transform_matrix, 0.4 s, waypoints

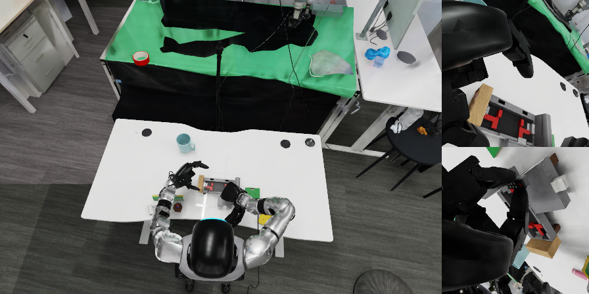R 279 -68 81, 16 -20 -97, 31 94 -14, 11, tips -8 76 129, -6 96 127, -48 45 63. L 349 73 150, -14 -84 -52, -92 31 -25, 90, tips 0 -32 132, -3 -139 131, -40 -46 63. Camera -133 -16 1255, 51 1 -86, 5 -100 2
right matrix: -0.938 0.306 0.165 0.279 0.272 0.941 -0.200 -0.068 -0.216 -0.143 -0.966 0.081; gripper: 0.011; thumb: -0.008 0.076 0.129; index: -0.006 0.096 0.127; middle: -0.048 0.045 0.063
left matrix: -0.374 -0.918 -0.136 0.349 -0.444 0.306 -0.843 0.073 0.815 -0.254 -0.521 0.150; gripper: 0.090; thumb: 0.000 -0.032 0.132; index: -0.003 -0.139 0.131; middle: -0.040 -0.046 0.063

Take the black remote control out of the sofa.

right matrix: -0.929 0.278 0.243 0.255 0.252 0.959 -0.131 -0.121 -0.270 -0.061 -0.961 0.057; gripper: 0.000
left matrix: -0.374 -0.917 -0.137 0.349 -0.443 0.307 -0.842 0.073 0.815 -0.254 -0.521 0.150; gripper: 0.095; thumb: 0.000 -0.033 0.132; index: -0.003 -0.138 0.131
